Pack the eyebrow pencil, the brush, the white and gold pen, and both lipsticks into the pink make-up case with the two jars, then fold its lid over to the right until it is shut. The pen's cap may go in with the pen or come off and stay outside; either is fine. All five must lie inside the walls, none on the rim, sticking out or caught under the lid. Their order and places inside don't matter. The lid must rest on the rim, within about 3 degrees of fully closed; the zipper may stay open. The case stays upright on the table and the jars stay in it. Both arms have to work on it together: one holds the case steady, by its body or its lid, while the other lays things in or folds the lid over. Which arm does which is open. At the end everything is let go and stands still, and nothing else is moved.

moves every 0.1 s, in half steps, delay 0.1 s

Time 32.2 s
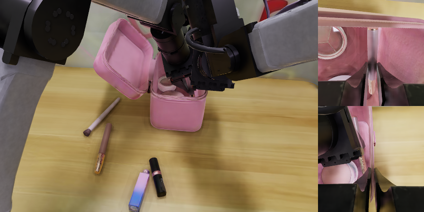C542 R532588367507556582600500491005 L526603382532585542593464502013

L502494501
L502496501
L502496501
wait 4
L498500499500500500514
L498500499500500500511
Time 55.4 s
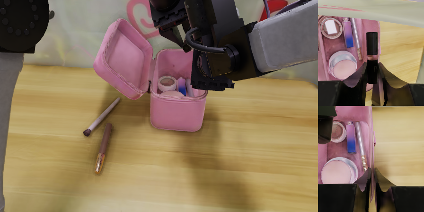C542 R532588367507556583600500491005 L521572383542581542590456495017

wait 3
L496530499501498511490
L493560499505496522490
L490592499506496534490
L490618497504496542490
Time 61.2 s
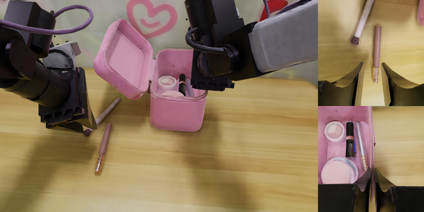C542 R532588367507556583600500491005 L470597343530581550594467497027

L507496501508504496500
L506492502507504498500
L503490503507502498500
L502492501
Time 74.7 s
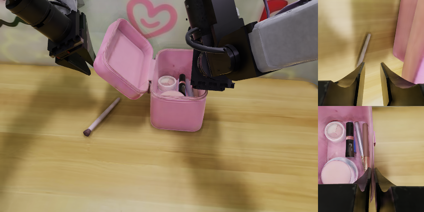C542 R532588367507556583600500491005 L470586376547581536587452495024

L545408499502498488500
L542408494499498489500
L541414482495498490500
L537430479495498490500
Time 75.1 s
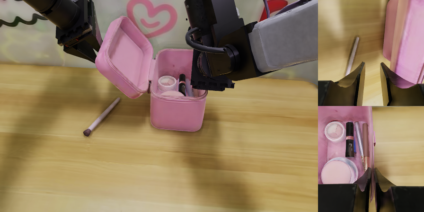C542 R532588367507556583600500491005 L474578379547579538587451494024

L527444478496498492500
L519454477496498492500
L517458480496498492500
L518458481496500492500
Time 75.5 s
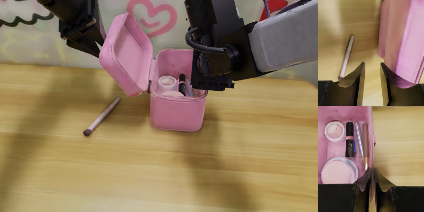C542 R532588367507556583600500491005 L476576378547580538587451495024

L518458481498500490500
L516460485499500492500
L515470489501500493500
L511482493500502494500
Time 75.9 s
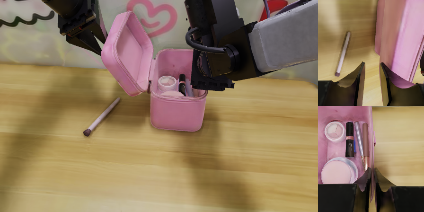C542 R532588367507556583600500491005 L477571376548579538586450496024

L508496496500502494500
L506502500
L503504500
L502506501
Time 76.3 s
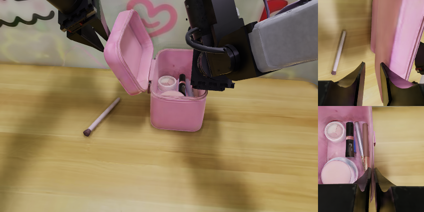C542 R532588367507556583600500491005 L478570376550578537585448496024

L499506502
L497506503
L497506503
L497506503
L497506503
L497506503
L497506503
L497506503
L497506503
L497506503
L499506502
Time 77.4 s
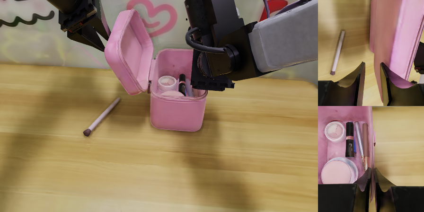C542 R532588367507556583600500491005 L478570376550578537585447495024

L499506502
L497506500
L497504500
L498504499
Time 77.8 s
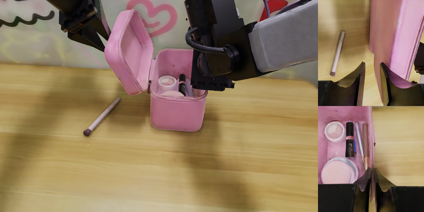C542 R532588367507556583600500491005 L478570376550578538585447495024

L469506500497502503500
L438508500
L427526488495514509500
L430542472493526515500
L460568451488550524500
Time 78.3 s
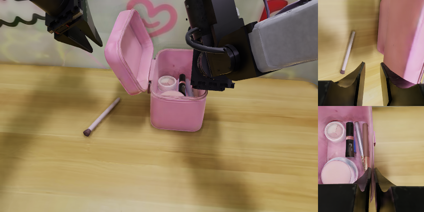C542 R532588367507556583600500491005 L468573376549579537586450494024

L481586436486566532500
L496600436484570534500
L504608440486568538500
L508602454487548531500
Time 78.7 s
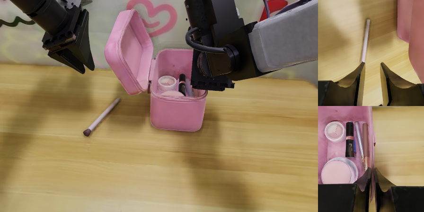C542 R532588367507556583600500491005 L468586370547586520586460469024

L507594467489532525500
L497562485493516518500
L491536495498508514500
L488516498501506511500
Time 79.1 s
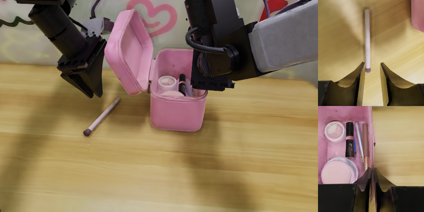C542 R532588367507556583600500491005 L470596367544589511585463461024

L488512495499504510500
L489512491497504510500
L489510491495504509500
L492510491495504509500
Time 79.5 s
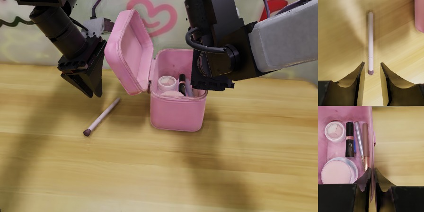C542 R532588367507556583600500491005 L469597367542590512585466460024

L495508490495502506500
L498506490495502503500
L499502492
L498500493
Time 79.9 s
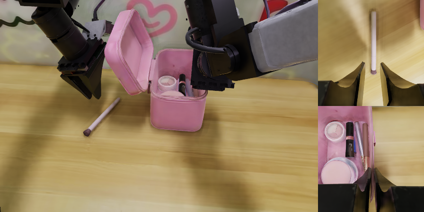C542 R532588367507556583600500491005 L469598367540591511585468459024

L500498494
hold
L502496501
L500496503
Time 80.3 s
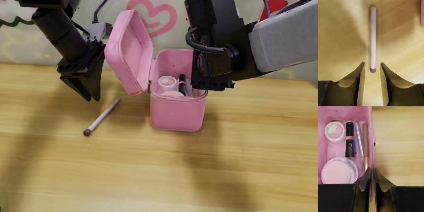C542 R532588367507556583600500491005 L469598366539592509585467459024

L502496504
L502496504
L500496506
L502496504
L502496504
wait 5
L509516505511494493500
L518532510522490490500
L523548507523490488500
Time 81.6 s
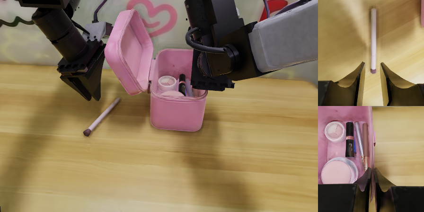C542 R532588367507556583600500491005 L469602365540591510585467460024

L530538515526490488500
L532516530529494488500
L529506530525496489500
L500500500500500500500
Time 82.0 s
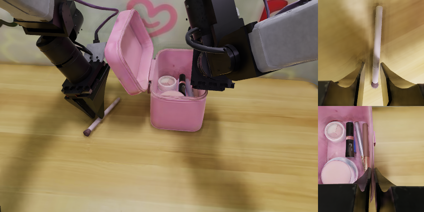C542 R532588367507556583600500491005 L470609363540591512586467461024

L500500500500500500500
hold
hold
hold
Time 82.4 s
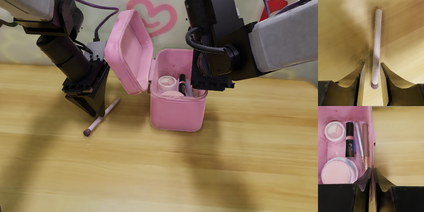C542 R532588367507556583600500491005 L470608364541590513586467461024

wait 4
L505500504
L511496509
L517496514500504500500
L521498515
L516504509
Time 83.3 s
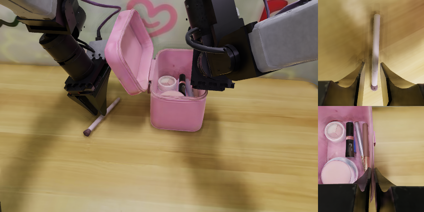C542 R532588367507556583600500491005 L472608366541590513585467460024

L509508502
L503506500
hold
hold
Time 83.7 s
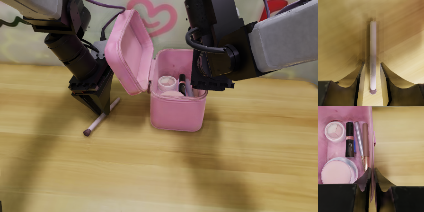C542 R532588367507556583600500491005 L473609366541590512585467459024

hold
L502504501500498500477
L502506501500500500477
L502504501502500501490
L502502501502500501492
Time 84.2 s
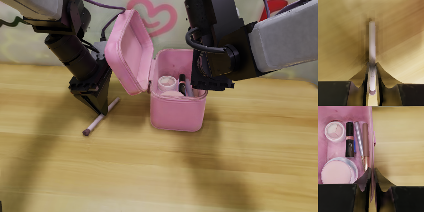C542 R532588367507556583600500491005 L473609366541591512585467459009

L489468507501496498492
L477434512501492496492
L459388518500482484492
L446354517501472474492
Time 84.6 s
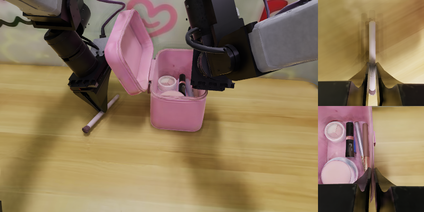C542 R532588367507556583600500491005 L471605368541590512586466461009

L454326508500466469492
L474308499500464469492
L511300493502468473492
L534304487499470476492
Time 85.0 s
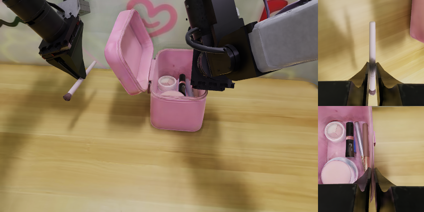C542 R532588367507556583600500491005 L463581374547585523588458477009

L553314484498470480492
L570324483497470485492
L592346481498470487492
L604366483502468491492
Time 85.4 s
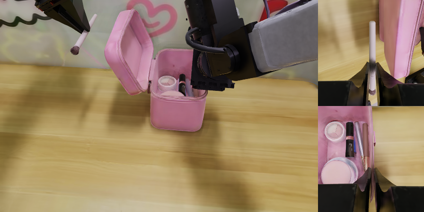C542 R532588367507556583600500491005 L472555377550581532587452486009

L606414490505464497492
L602446500509460502492
L601488517519456506492
L601518536529454506492
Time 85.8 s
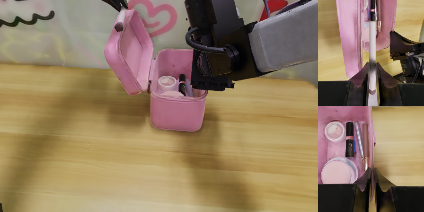C542 R532588367507556583600500491005 L493549373545582535588453496009

L595544546530456507492
L592546562536460504492
L572536566534466500492
L559540563531470497492
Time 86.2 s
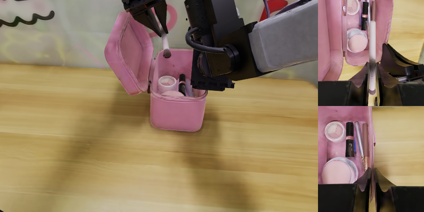C542 R532588367507556583600500491005 L510562373535583543591459505009

L539538556524476497492
L527540546521480497492
L515520539518486497492
L507500535517488496492
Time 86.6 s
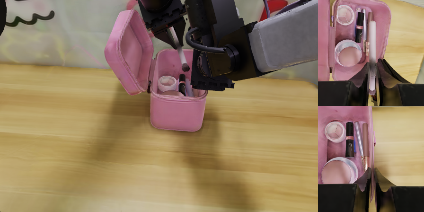C542 R532588367507556583600500491005 L515571376531582549591460509009

L504488532517492496492
L501488527514492496492
L501490524513494498492
L499492523513494498492
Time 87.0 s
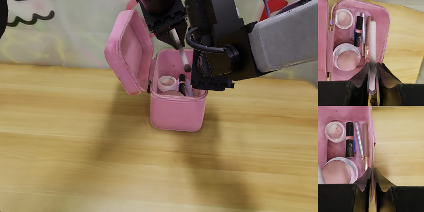C542 R532588367507556583600500491005 L516570378531580552591459510009

L500492518510494498492
L500492513507496498492
L499490507
L499492504
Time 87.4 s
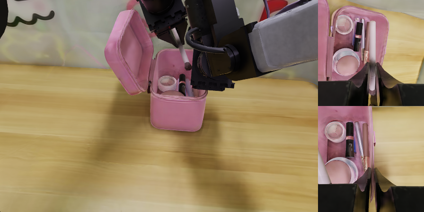C542 R532588367507556583600500491005 L516570380530578555590458510009

L499494502
L498496499
L498496499
L498496499
L498496499
L498496499
L498496499
L498496499
L500496497
L500496497
L500496497
L498496499
L500496497
L500496497
L500496497
L503522503496502502492
L506546508495502503492
L512570510490502505492
L518596513488502508492
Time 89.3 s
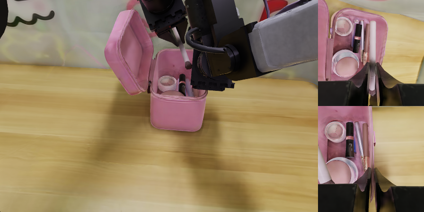C542 R532588367507556583600500491005 L516570380530577555590458510009

L523616509485502511492
L527620505487504512492
L533610499490504512492
L534602497492504512492
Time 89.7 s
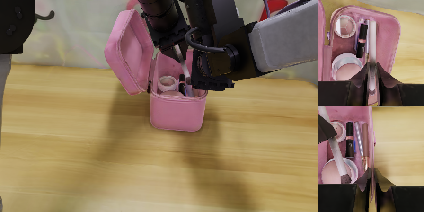C542 R532588367507556583600500491005 L519584381527582550592463511009

L527590502494502510492
L519586503495500509492
L509568505495500506492
L505552504
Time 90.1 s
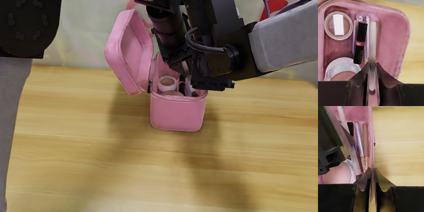C542 R532588367507556583600500491005 L522592380526584548593465510009

L506542502
L504540501
L503540500
L503540500496500505492
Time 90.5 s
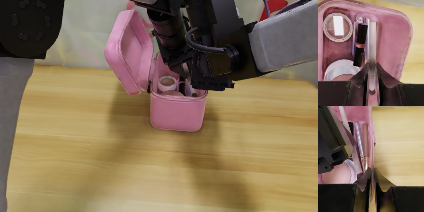C542 R532588367507556583600500491005 L522592381526584548593465510009

L501538498496500505492
L503526497
L501510498
hold
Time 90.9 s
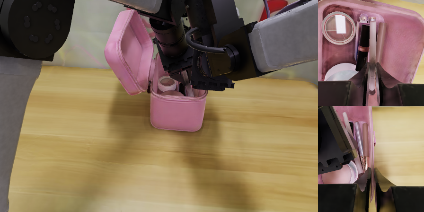C542 R532588367507556583600500491005 L523597380524585546594467511009

L500496503
hold
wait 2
L500498500500500500514
L500498500500498500511
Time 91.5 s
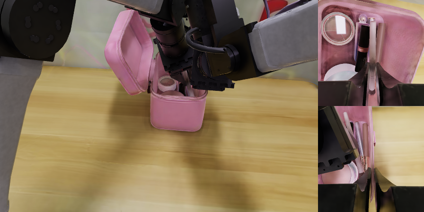C542 R532588367507556583600500491005 L523597381524585547594467511010

L500498500500500500509
hold
L489458501504498495500
L477420502506496492500
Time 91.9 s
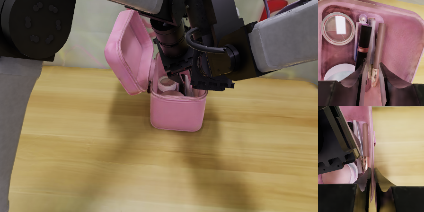C542 R532588367507556583600500491005 L523597381524585547594467511020

L464370499512496486500
L458322494517496483500
L447296492518498481500
L441298486514500483500
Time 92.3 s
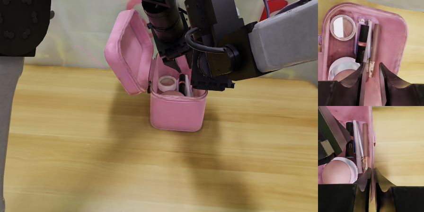C542 R532588367507556583600500491005 L518580381526580554592462512020

L423320479506506487500
L405340470498512490500
L385370460492518491500
L376388455491524492500
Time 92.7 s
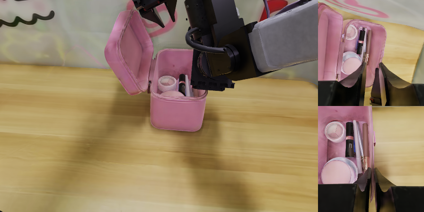C542 R532588367507556583600500491005 L504555384530576558589456512020

L371432448489530491500
L372462447489534491500
L381508446489538488500
L388540450490540487500
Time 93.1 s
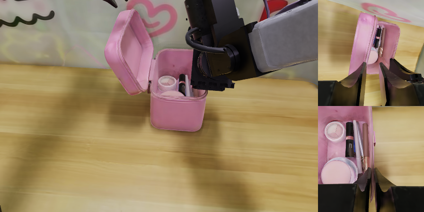C542 R532588367507556583600500491005 L479550383534578552588454511020

L422574453490540487500
L454584461493540486500
L495590475499538486500
L523594491504534485500
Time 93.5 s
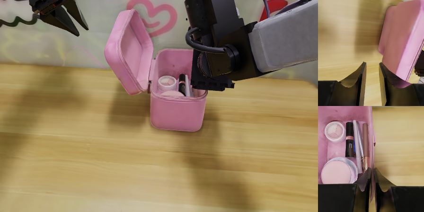C542 R532588367507556583600500491005 L465566377541582540588452507020

L531588500506526487500
L532576506509520489500
L542530509512516489500
L553496508512514489500
